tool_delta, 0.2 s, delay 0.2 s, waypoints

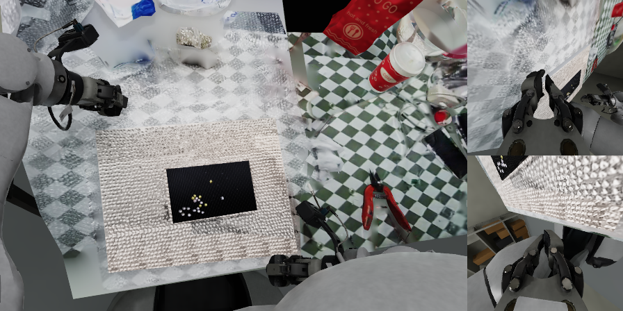R 254 681 -13, -68 73 2, 73 68 -6, 0. L -49 676 304, 66 72 21, 75 -66 -9, 0. Camera 739, 25 93 29, 97 -26 0

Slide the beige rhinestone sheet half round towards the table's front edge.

R492502508500500500500 L499497506501501500500
